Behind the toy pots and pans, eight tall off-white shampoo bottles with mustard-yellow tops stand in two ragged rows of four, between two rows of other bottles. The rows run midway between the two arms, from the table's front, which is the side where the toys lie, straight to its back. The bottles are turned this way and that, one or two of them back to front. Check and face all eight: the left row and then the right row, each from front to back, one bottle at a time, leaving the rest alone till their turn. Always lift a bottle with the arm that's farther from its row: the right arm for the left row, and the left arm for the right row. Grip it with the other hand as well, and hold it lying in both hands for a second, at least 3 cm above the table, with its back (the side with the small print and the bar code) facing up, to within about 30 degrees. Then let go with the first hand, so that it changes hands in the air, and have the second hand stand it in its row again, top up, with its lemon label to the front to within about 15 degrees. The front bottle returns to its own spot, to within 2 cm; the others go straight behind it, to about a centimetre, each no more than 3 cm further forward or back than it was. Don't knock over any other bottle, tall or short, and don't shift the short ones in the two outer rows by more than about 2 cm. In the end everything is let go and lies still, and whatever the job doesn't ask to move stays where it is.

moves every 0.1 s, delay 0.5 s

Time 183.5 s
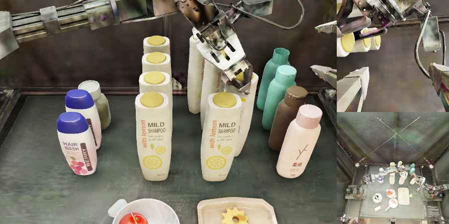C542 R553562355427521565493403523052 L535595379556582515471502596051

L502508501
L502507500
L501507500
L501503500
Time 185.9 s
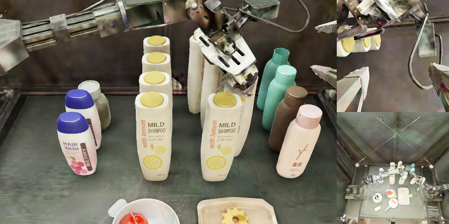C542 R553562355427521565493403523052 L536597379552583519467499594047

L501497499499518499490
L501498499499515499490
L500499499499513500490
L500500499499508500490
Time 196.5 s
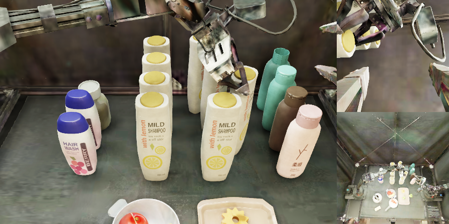C542 R555562354427521565493403523052 L538596380567574500500500600047

R499500500 L501499498500500500505
hold
R499500501 L500501500500496500500
R499501502 L500501501500491500500
R499502502 L499503501501485499500
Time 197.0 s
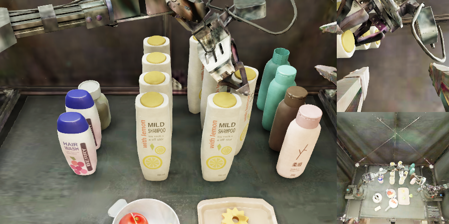C542 R555562354427521565493403523052 L538596380567574500500500600049

R498501501 L498501501501481498500
R498502501 L498497502502480497500
R498502501500500500500 L498496502503480498500
R499501502 L497496502504480498500
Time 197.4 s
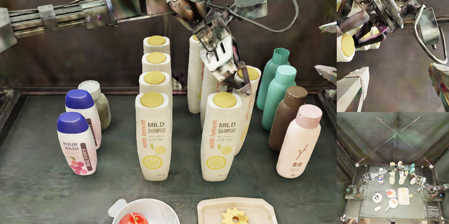C542 R555562354426521564493403523052 L539596380567574503494501600051

R498502502 L496496503504480498500
R498503502 L497496503504480498500
R498503502 L497496503504480499500
R498502502 L497498504504479500500
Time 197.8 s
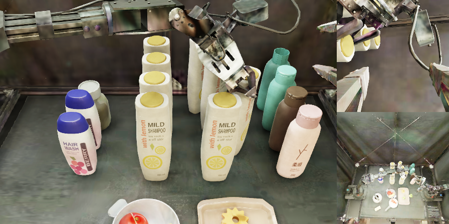C542 R554562355426520565493403523052 L539598380566572520469503595051

R498502502 L498500504505479500500
R498502502501501500500 L498505505505479501500
R498503502 L498505506505479501500
R498503501 L497504506504482501500
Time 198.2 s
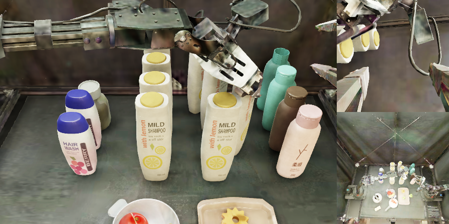C542 R553562355426520565493403523052 L539597379561570537445503583051

R498502501 L497504506503484501500
R499502502 L497503506503490501500
L498502507503495502500
L498502506503499502500
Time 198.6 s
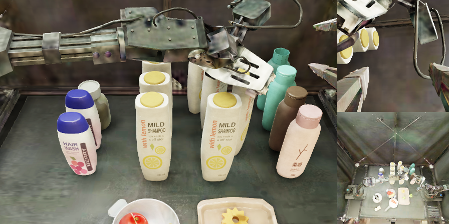C542 R553562356427520565493403522052 L539597379550568553425503566051

L498503506
L498503505
L497503505
L497503504
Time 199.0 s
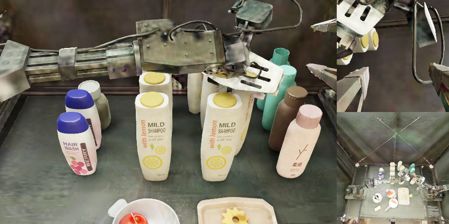C542 R552562356427519565493403522052 L539597379543567560417502556051

L498504503
L498503503
L499502501
hold
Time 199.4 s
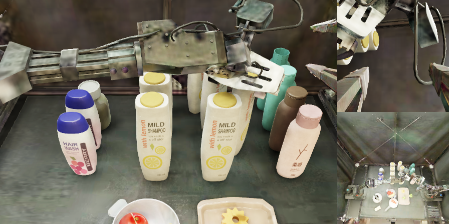C542 R552563356427520565493403522052 L539596380542567561417501556051

hold
hold
L500501500500500500460
R499500500 L500500501500499500460
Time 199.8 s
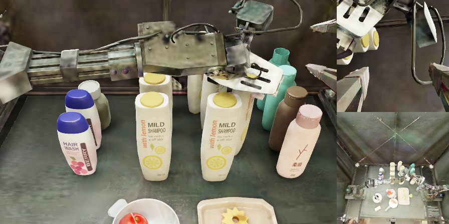C542 R552563356427520565493403522052 L538597380542567562417500556051

R499500502 L500501501500500500461
R498501502 L500500501500500500463
R498500502 L500500501499500500463
R498500502 L500500501499499500463
R498500501 L500496500
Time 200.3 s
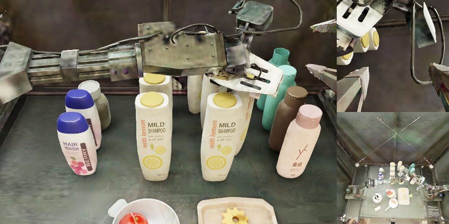C542 R552563356427520565493403522052 L538597380542567562417500556037

R498500502 L500491500
R498500501 L500479500
R498500502 L500467501
R499499501 L500455499502503497490
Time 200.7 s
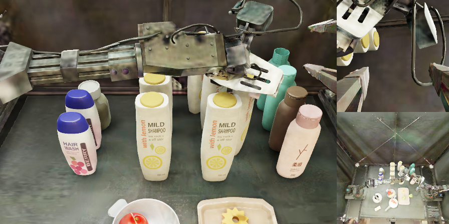C542 R552563357427520565493403522052 L538597380541567562417500556037

R499499502 L499449496502506497490
L499445494502508496490
R499499501 L497436492505509495490
R498499501 L496430491507510495490
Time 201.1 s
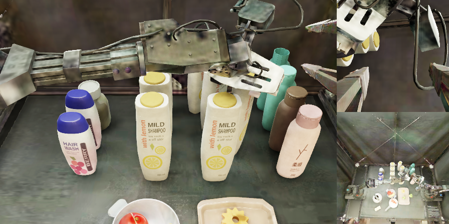C542 R551563358427520565493403522052 L538596380540568561417498555037

R498499501 L495427488509511495490
L496440489506508494490
L496441484508509495490
R499498501 L495439481511510496490
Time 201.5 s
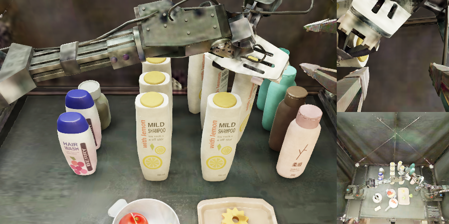C542 R551564358427520565493403522052 L538586379543568559422495562037

R499498501 L495439480511510496490
R499498502500500502500 L494437477514512497490
R498499501 L492437476516513498490
L493447481512509497490
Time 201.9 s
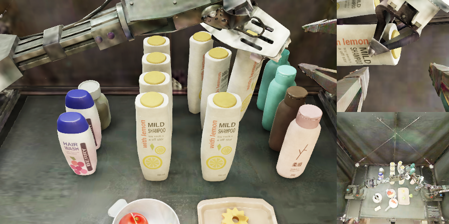C542 R550564358427520565493403522052 L538574377548564559429489570037

R498501501 L493453479513510498490
R498501502 L492456478516511500490
R498501502 L491454477519512500490
R498501502 L491457476519513501490
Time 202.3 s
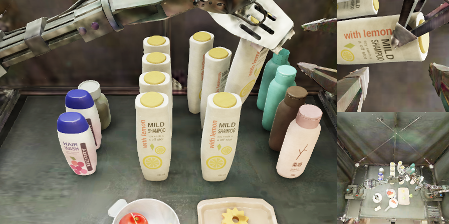C542 R550563359427519565495403522052 L537561371555557561440475576037

R498501502 L492466479520513502490
R498500502 L493471484521512502490
R497500502 L492477489521511502490
R497500501 L493483492521511501490
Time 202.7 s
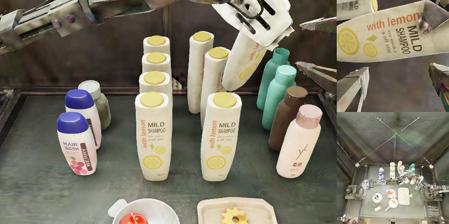C542 R549563359427519565495403522052 L536552365560549563451460577037

R496500501 L493489494522511501490
R496499502 L493493496522511501490
R496499501 L493498497522511501490
R496498501 L493502498522512501490
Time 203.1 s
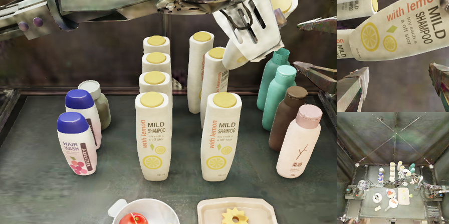C542 R548564360427519565494403522052 L536549360566539564466439572037

R494498501 L492506502522512501490
R494497501500500500500 L492508504520511501490
R495495501 L492500505514507500490
R496494501 L493498505512506500490
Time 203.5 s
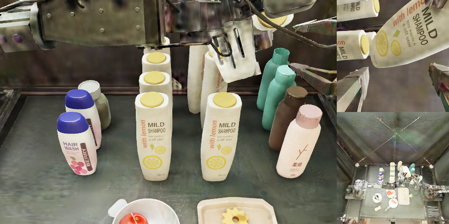C542 R547565360427519565494403522052 L535553359572527564479421558037

R496495500 L493496503512506500490
R496496500 L493497503511506500490
R497495500500499501500 L493495504510504500490
R498495500 L494489504506502498490
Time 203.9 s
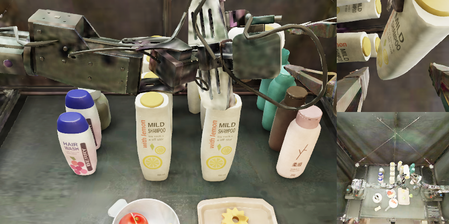C542 R546566361427520565493403522052 L534561359579518558490410542037

R498494500 L495487503505502498490
R498495500 L495488502505503498490
R497495500 L494490503506503499490
R497495500 L494491504506503499490
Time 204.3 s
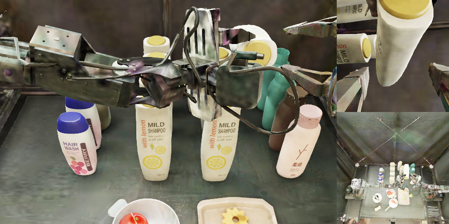C542 R544566361427521565492403522052 L533566360583515554497405531037

R497494499 L494490504506502498490
R498494499 L494487503504501497490
R499494499 L495485502502500497490
R499494499 L496484502501500497490
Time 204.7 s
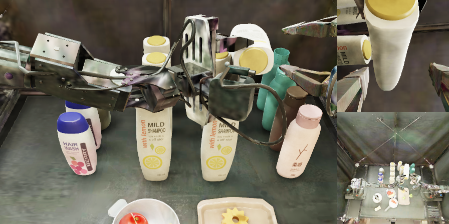C542 R544566361427521565492403522052 L533568360585514551500403526037

R499495499 L496483503501499496490
R499495499 L496482502500499496490
R500497500 L495483503500499496490
L496487502500499497490
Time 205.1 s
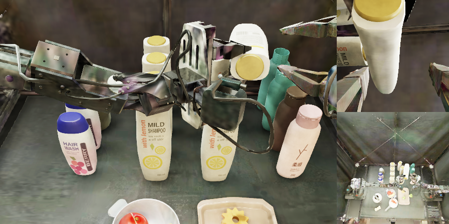C542 R543566361427521565492403522052 L532570361586513549502402521037

L497492502
L499496501
hold
hold
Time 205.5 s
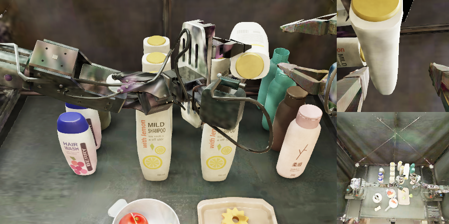C542 R543565361427520565493403522052 L532568361586511549501402521037

hold
R491502504
R483505509
R486505509
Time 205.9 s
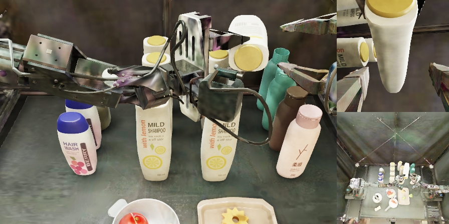C542 R543565361426520565493403522052 L531566361586510550499402521037

R488504509
R488503507
R488503508499501500500
R490502508
R492501507
R494501506
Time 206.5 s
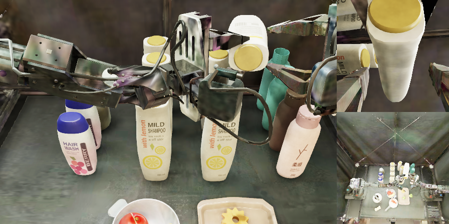C542 R538566363426520564493403522052 L531566361586510550499402521037

R495501506
R495501506
R494500506
R497500505
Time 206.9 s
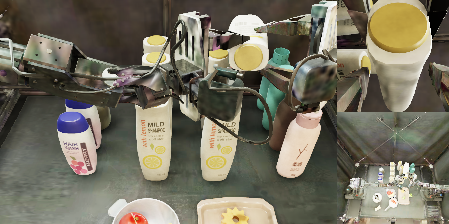C542 R534567365427521564492403523052 L531566361586510550499402521037

R499500503
R501499502
R502498502
R502499502
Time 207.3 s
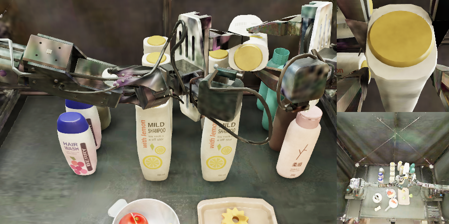C542 R531568366427521564492403523052 L531566361586510550499402521037

R502499502
R501499501
R501499501500500501460
R501500500500500501460
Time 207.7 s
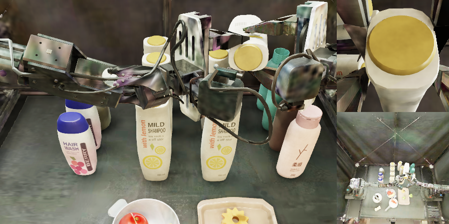C542 R531568367427521564492403523052 L531566361586510550499402521037

R501500500500500500462
R501500500500500500463
R501501500500500500463
hold
hold
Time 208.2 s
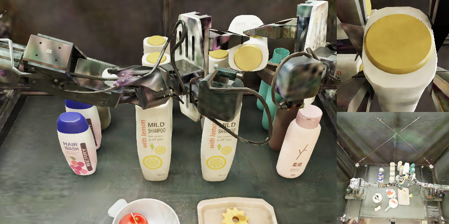C542 R531568367427521565493403523039 L531566361586510550499402521037

hold
hold
hold
hold
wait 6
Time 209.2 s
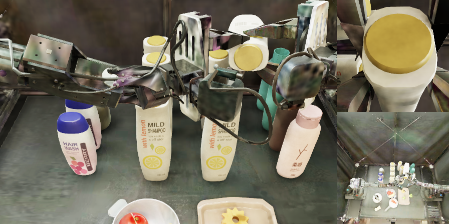C542 R531568367426521564493403523039 L531566361586510550499402521037

hold
L500500500500500500516
L500500500500500500516
L500500500500500500514
R499498499 L501502500
R499498499 L501502500
R499498499 L501502500
R498498499 L501503500
R498498499 L498505500
R499498499 L494506500
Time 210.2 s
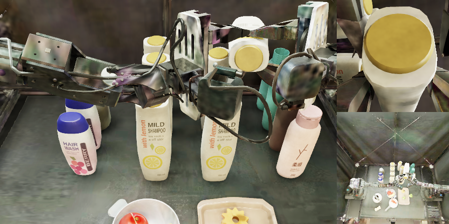C542 R531569367427521565493403524039 L531565361586509550499402520051

R504500497494501501490 L484506499
R509500496488502502490 L475505498
R510496496482503504490 L468502491
R508490496479503506490 L464501483
R505491498484502506490 L474501483
R503489498483502506490 L478503485493497499500
R500486498481502506490 L478505491486492498500
